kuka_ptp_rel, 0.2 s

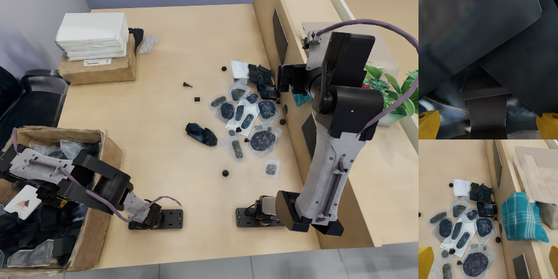R joints -8 79 128 -83 1 -9, 280 -243 474, 83 -12 -54, -6 -99 14, 94. L joints 72 93 79 -77 0 3, 87 470 142, -1 -1 -100, 94 -35 -1, 77. Camera -122 12 881, 47 -2 -88, -2 -100 1

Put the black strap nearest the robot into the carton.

L: PTP_REL {A1 -0.46, A2 -2.37, A3 3.85, A4 -3.34, A5 -0.03, A6 0.53}
L: GRIP(89.9)
